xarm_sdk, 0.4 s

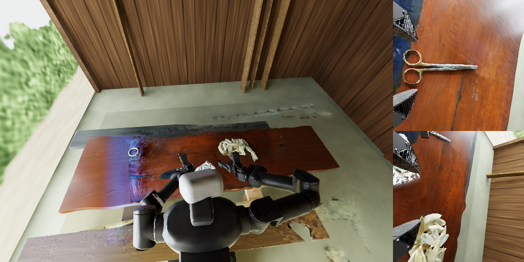R 481 -220 218, 80 25 -55, 29 -96 0, 79. L 544 100 14, 61 22 -76, 33 -94 0, 79. Camera -124 19 1306, 63 -4 -78, -8 -100 -2
right.set_servo_cartesian([480.6, -219.6, 218.0, -179.5, -56.8, 16.4])
right.set_gripper_position(727)
left.set_servo_cartesian([543.8, 100.1, 13.7, -179.8, -40.3, 19.4])
left.set_gripper_position(728)

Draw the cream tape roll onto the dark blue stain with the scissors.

right.set_servo_cartesian([480.5, -219.6, 217.9, -179.6, -56.8, 16.6])
right.set_gripper_position(735)
left.set_servo_cartesian([543.7, 98.0, 7.2, -180.0, -40.3, 19.2])
left.set_gripper_position(733)
